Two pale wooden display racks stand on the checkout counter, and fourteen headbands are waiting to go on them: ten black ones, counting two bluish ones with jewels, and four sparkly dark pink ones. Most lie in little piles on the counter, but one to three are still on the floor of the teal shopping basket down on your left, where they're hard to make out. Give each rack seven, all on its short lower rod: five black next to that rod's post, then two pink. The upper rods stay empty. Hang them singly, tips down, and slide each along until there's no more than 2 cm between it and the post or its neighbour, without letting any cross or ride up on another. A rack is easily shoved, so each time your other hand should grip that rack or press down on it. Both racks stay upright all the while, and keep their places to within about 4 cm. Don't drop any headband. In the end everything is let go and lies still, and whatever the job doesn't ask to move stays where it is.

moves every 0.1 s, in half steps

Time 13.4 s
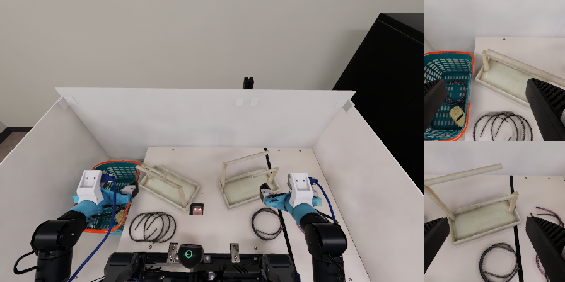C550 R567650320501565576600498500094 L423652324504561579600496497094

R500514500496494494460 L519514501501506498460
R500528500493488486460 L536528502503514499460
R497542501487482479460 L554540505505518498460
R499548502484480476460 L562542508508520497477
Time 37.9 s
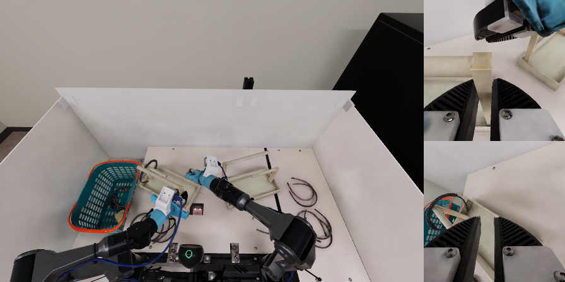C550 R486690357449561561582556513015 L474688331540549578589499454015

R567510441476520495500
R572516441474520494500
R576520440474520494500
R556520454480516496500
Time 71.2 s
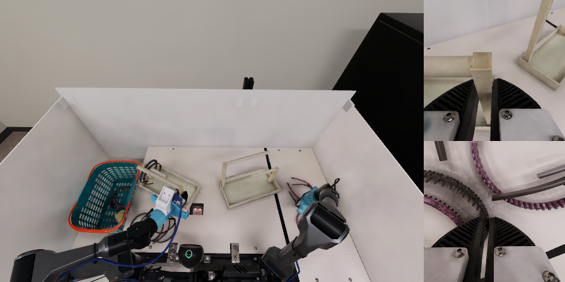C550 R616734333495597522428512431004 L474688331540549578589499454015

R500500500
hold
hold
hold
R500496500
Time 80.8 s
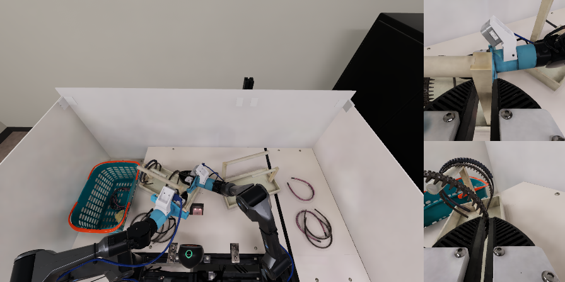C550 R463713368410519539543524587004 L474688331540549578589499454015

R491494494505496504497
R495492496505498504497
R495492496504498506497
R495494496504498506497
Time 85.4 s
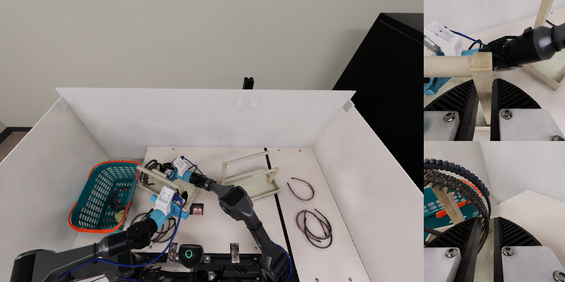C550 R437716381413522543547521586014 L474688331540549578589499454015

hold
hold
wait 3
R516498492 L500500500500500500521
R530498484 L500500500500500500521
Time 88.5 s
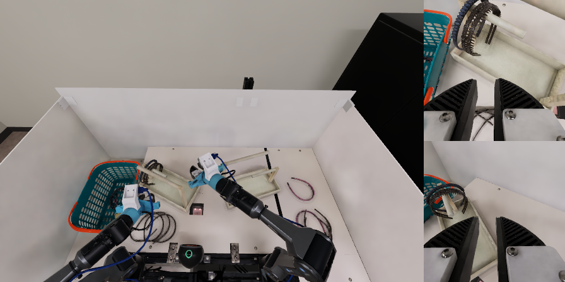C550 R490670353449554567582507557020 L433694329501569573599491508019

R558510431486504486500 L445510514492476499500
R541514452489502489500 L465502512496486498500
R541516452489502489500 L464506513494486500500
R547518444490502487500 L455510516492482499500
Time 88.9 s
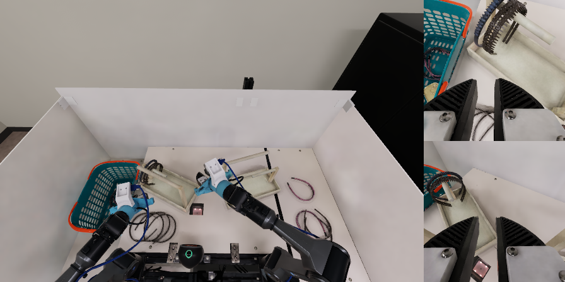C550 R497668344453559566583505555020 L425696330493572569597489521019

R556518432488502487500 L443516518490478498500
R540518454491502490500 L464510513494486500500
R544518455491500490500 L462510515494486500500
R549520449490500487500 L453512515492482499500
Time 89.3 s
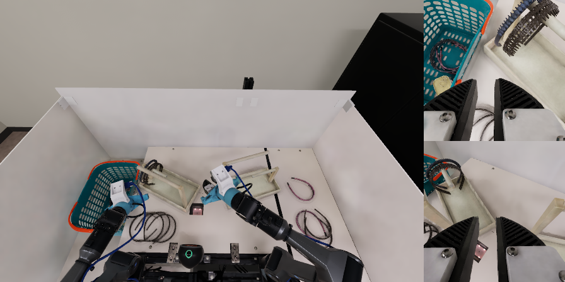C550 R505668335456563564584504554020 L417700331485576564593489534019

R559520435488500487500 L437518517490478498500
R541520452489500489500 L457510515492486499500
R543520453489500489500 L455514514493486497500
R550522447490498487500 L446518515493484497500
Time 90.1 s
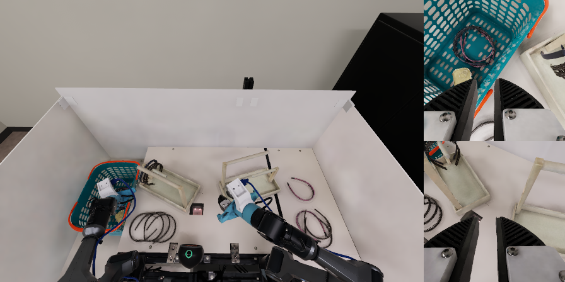C550 R519668320460570559584501555020 L399709333476584548582491557019

R502516496 L431540515490478492500
R502518496 L452526513493486495500
R503518497 L456532512493488495500
R503514499 L454544512492486493500
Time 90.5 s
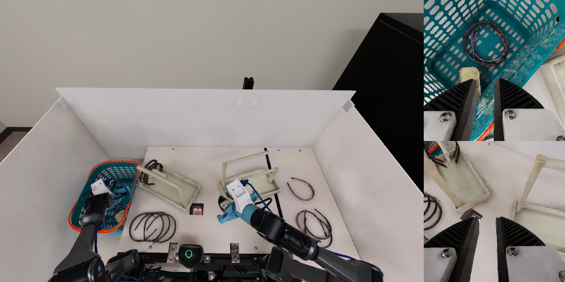C550 R519669320461571558583500555020 L390716333475588540574491566019

R503508499 L448554511491484490500
L459544509494488493500
L466538510496492494500
L470534509497492497500
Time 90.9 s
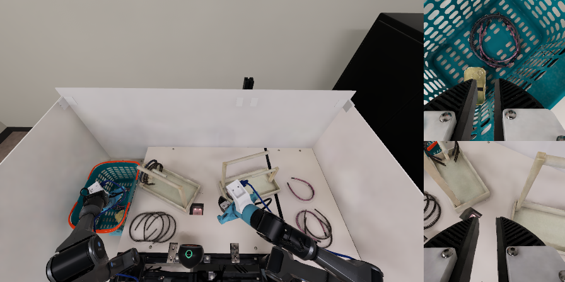C550 R519670319461572558583500555020 L384724333477591533568490573019

L474532511497494497500
L477526510497494497500
L479520509499496497500
L484516508499496497500
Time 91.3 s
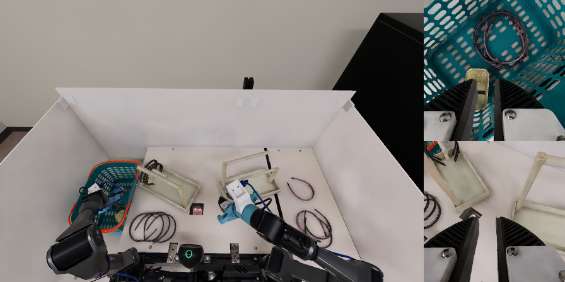C550 R519670319462572558583500555020 L381729333478593530564490576019

L486514507
L486514507498498499500
L485514509
L485514509499498497500
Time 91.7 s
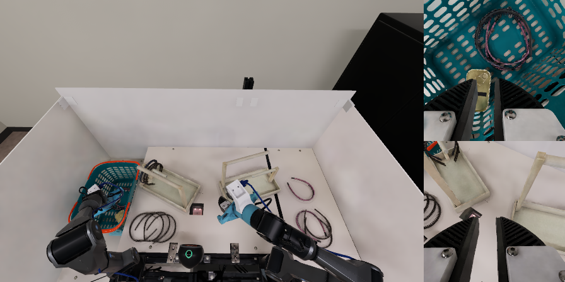C550 R519670319462572558583500555020 L380732333479594528562490578019

L488508508
L491502507
L493500508
L494498509
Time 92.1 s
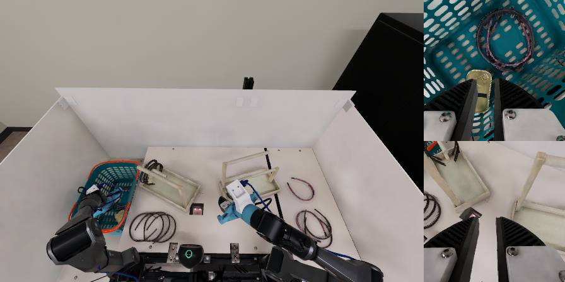C550 R519670319462572558583500555020 L379733333480594528561490579019

L495498507
L495498507
L498500506
L498500504
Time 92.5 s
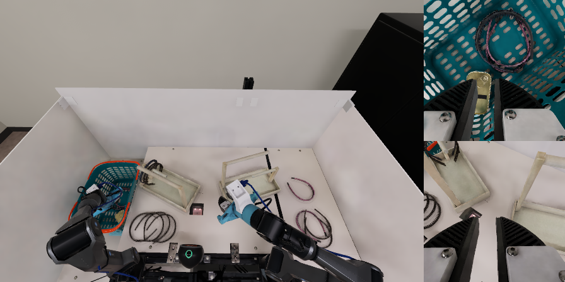C550 R519670319462572558583500555020 L378733334479594528562490578019

hold
hold
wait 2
R506498511498510504519 L494502509498510504500
R515496521497518507519 L488502514496520505500
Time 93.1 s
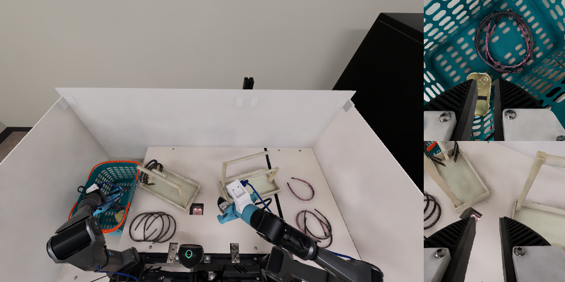C550 R519670320462572559585501553033 L378733335479594528564491576019

R527494535495530513511 L481504525495532507500
R534490544494538515500 L479504530493540508500
R537488547495542517500 L479508530493544508500
R535482551497544518500 L482508529491546507500
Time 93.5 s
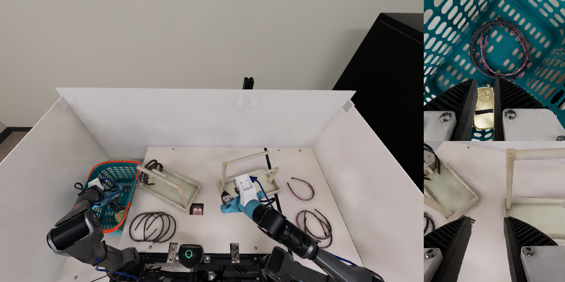C550 R526670325469571563593510534039 L374734340481593531579496561019

R536480554497544518500 L485512526491548507500
R536480554497544518500 L488514523489548506500
R539480553497544518500 L493516523489548506500
R539482553497544518500 L495516522490548504500
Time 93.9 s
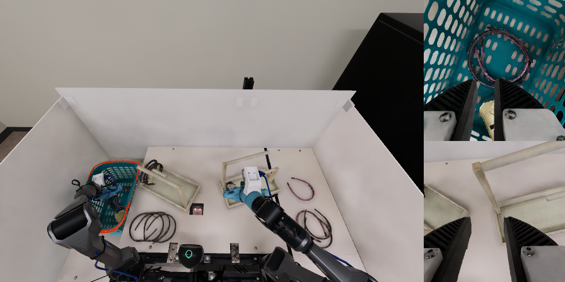C550 R532669332479572566598520509039 L370736346485594532593502537019

R541482553499544519500 L500518522491548505500
R542482552499546519500 L502518522491548505500
R542482552499544519500 L506520522491548505500
R543482552499544519500 L508520523491548505500
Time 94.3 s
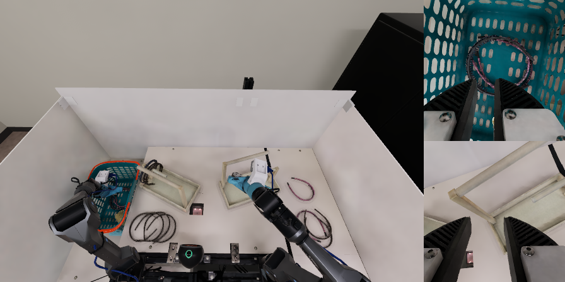C550 R539668340489572569594530483039 L369739351490594532599507510019

R544484550498544516500 L509520521491548505500
R544486550497544518500 L511520522491548505500
R544488550497546518500 L512522522491548505500
R547488549497546518500 L514522523491550505500
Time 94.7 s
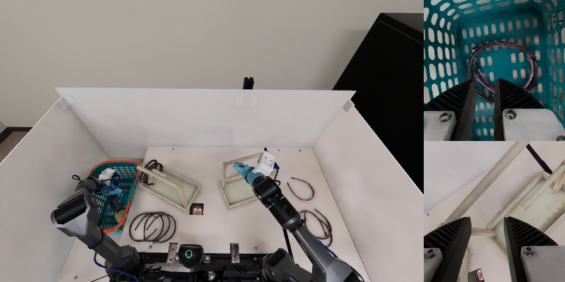C550 R545667347500574568583538459039 L368742355494595532598512484019

R547488549499544519500 L512522522491550505500
R549488550500544517500 L512522522492550503500
R547492549500544517500 L511524522492550503500
R547494549499544519500 L511524522492550503500
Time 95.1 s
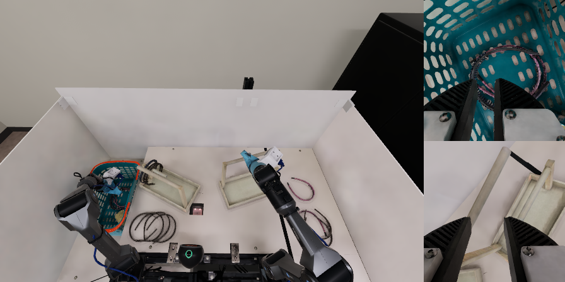C550 R552667354509575565566544440039 L367746360498595530589515457019

R549496548499546519500 L506524522492550503500
R549496548499546519500 L504524521494550504500
R548500548497544518500 L501524520494550504500
R548502548497542518500 L497526518493550501500
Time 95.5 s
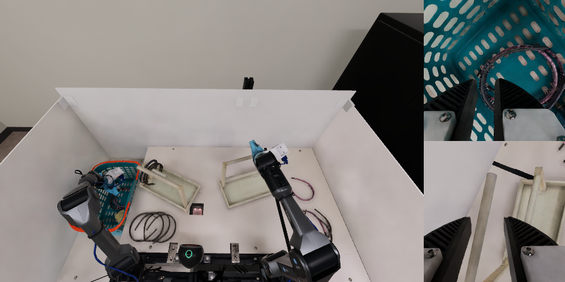C550 R560668361518578560544548424039 L365750365502596529573519434019

R548512546498538516500 L491526516493548501500
R544518542498532514500 L491524511493544501500
R531516530501522509500 L494516504496532500500
R519518527502512505500 L498514499496524498500
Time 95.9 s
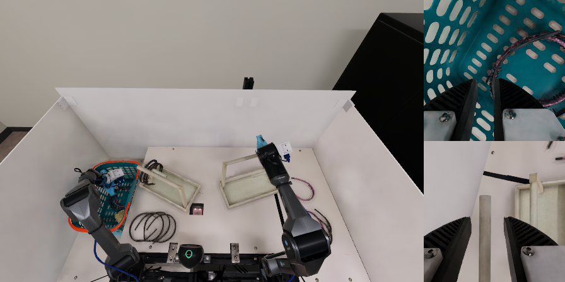C550 R566672367523580555528549417039 L362754368505596527555520419019

R513516527503506503500 L501512498494520498500
R510516528 L501510498495518496500
R509516525 L503508497495516496500
R505512519 L505504493495512496500
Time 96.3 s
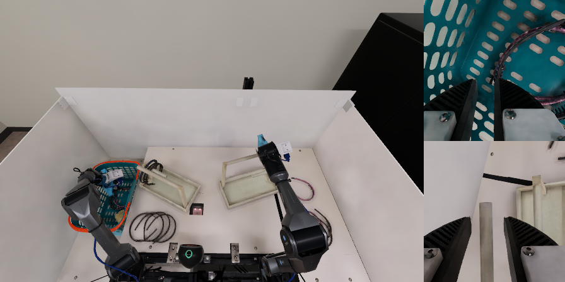C550 R568674370524580555526549417039 L360756370507596526547520414019

R504512517 L509502493495506496500
R502512516 L510500491495502496500
R504514517 L510500491
R504516517 L511500489
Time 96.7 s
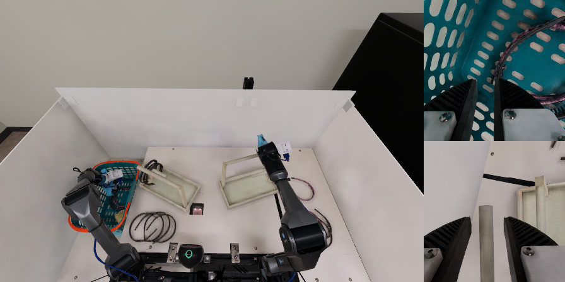C550 R569676371524580555526549417039 L360756370507596526546519413019

R504514517 L509500489495500496500
R501510513 L508500490
R501504509 L505500493
R501502507
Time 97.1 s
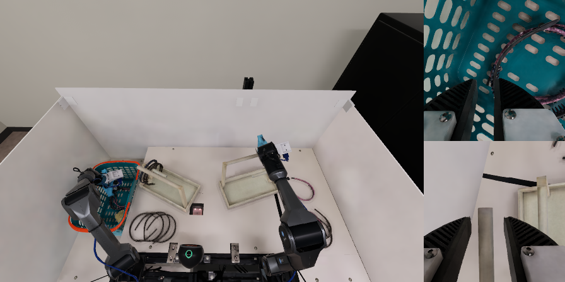C550 R569678372524580555526549417039 L361756369509597524547517413019

R501500507
R500500506
R500500506
R500500506
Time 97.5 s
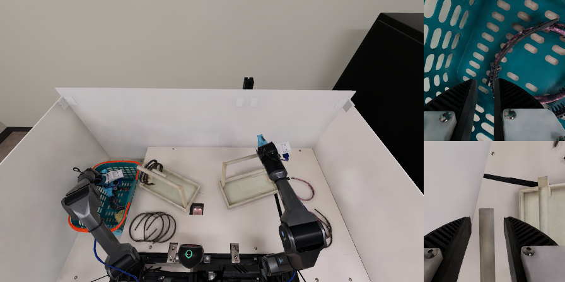C550 R569678373524580555526550417039 L361756369509597524547517413019

hold
hold
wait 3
L501520498501500498500
L501540498500500496500
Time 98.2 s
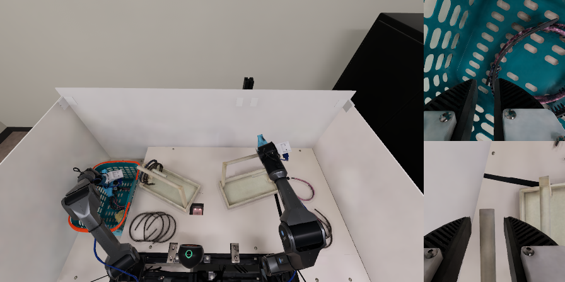C550 R569678373523580555526550417039 L361756368510597523547516413019

R500500500502500501461 L501548498
R500500500502500501461 L502552501
R500500500500500500476 L498540506
R501500498500500500484 L497528507
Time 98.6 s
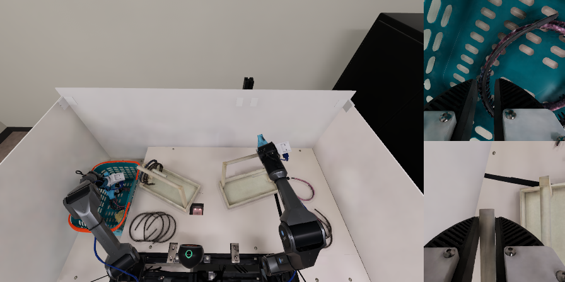C550 R569678373523580556526550418017 L362763367512597522546514413019

R501500498500500500484 L497518507
R501500498500500500484 L497512507
L498510506
L498510506
L498510506
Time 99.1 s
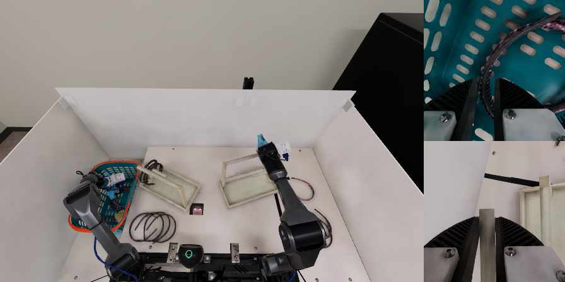C550 R569678373523580556526550418017 L362764367512597522546514413019

L498510506
L498508506
L498504504
L499500502502498501481
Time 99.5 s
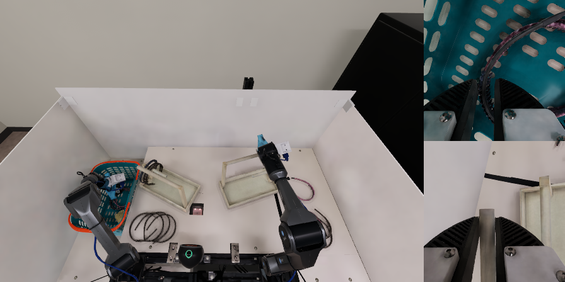C550 R569678373523580556526550418017 L362765368512597523547515413015

L499498502502498501481
L500500500500500500490
L500500500500500500490
L501500498500500500490
L501492498
L500486500
L501478498
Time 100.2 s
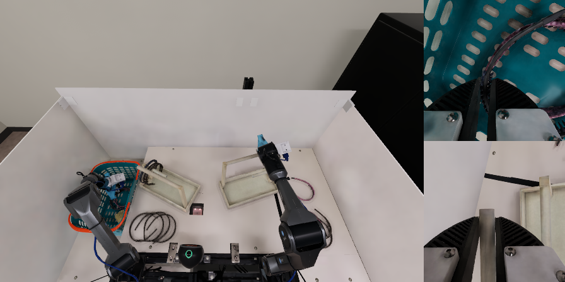C550 R569678373523580556526550418017 L362765368511597523547515413011

L501470498
L500460500
L501458498
L502464494
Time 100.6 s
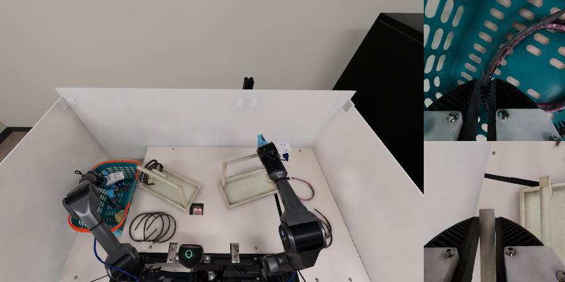C550 R569678373523580556526550418017 L361761369510596525548517414011

L502470494
L502472494
L502470494
L502468496
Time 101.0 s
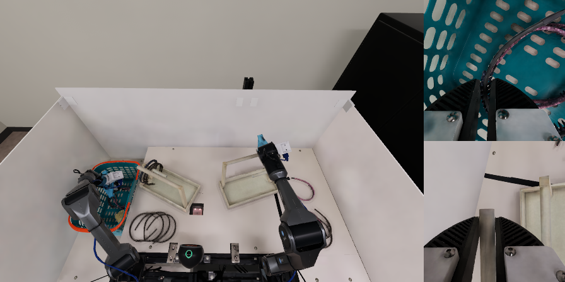C550 R569678373523580556526550418017 L362758368511596524548516414011

L499468497
L499472497
L499476497
L498480499
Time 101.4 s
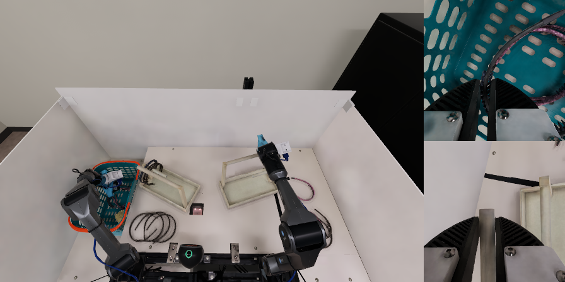C550 R569678373523580556526550418017 L362756368511596524548516414011

L497482501
L497482501
L498482499
L497486501
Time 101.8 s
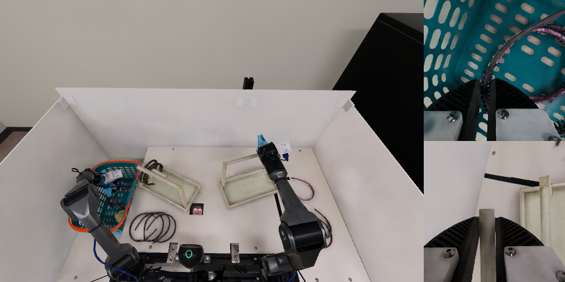C550 R569678373523580556526550418017 L362755368511597524548516413011

L497490501
L497496501
hold
hold
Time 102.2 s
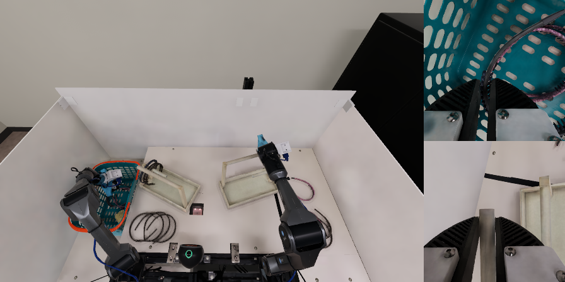C550 R569678373523580556526550418017 L361754368511597524547516413011

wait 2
L502480501502504501491
L504460502503506503491
L507430503507510505491
L511410505508514507491
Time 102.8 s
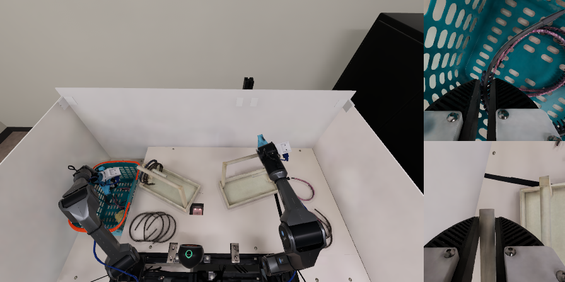C550 R569678373523580556526550418017 L361746369510596526546519413011

L519390506510518508491
L527378507511522509491
L535370510513524510491
L540366514513524510491
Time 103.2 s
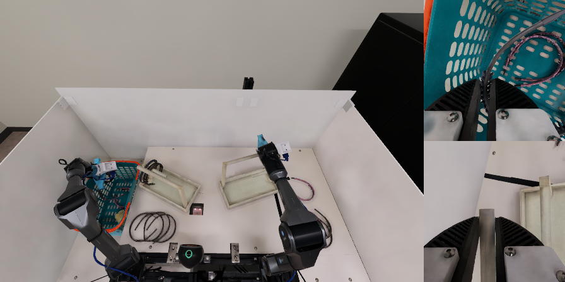C550 R569678373523580556526550418017 L364725370508594532535528411011

L548370515513524510491
L552376515513522510491
L565382516515524511491
L573384517517526511491
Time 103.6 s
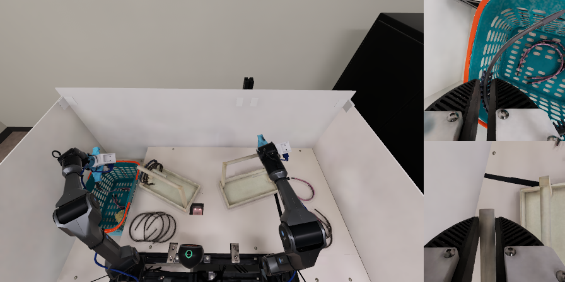C550 R569678373523580556526550418017 L372703373506592539522537410011

L587392520517528511491
L595396521518528509491
L606408522519528508491
L610416521519528508491
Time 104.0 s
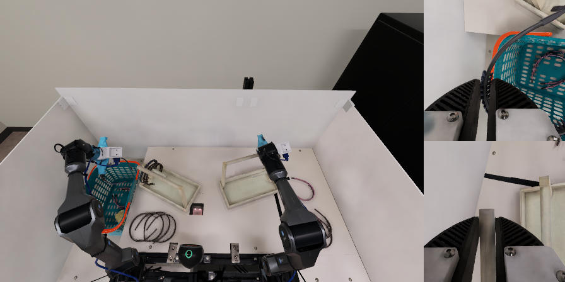C550 R569678373523580556526550418017 L387686376508588547506546412011

L603434518517526507491
L593448516516522504491
L585458515516520504491
L557472513512514503491
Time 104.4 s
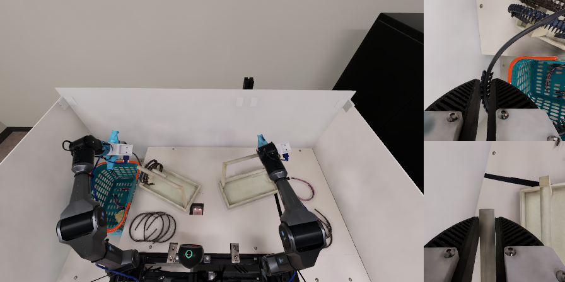C550 R569678373523580556526550418017 L403677378512584552493553416011

L559478513512512503491
L566480514512514503491
L580476515514516503491
L562480512512512503491
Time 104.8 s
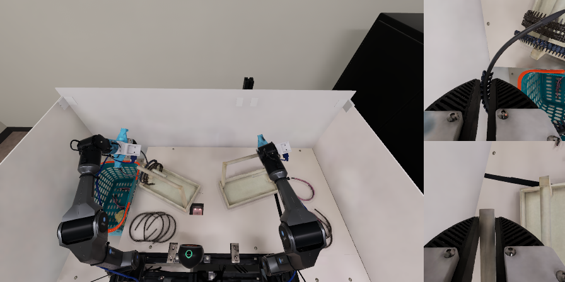C550 R569678373523580556526550418017 L414673379516582556485558420011

L562482512512512503491
L569484511514512503491
L582484512516516504491
L563486510514512503491
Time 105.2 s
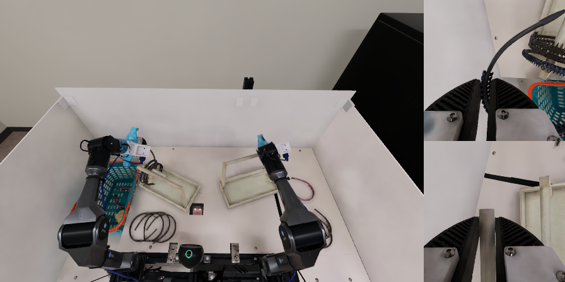C550 R569678373523580556526550418017 L425670380519579559477562425011

L563488509514512503491
L571488507514512503491
L584488506516516504491
L565490505513512501491
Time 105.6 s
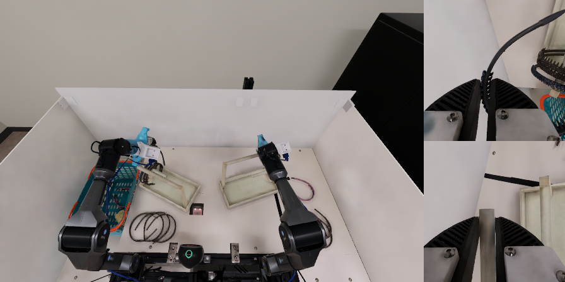C550 R569678373523580556526550418017 L437668380522576561469565431011

L564492502513512501491
L572492499514512502491
L585492498516516504491
L565492499514512502491
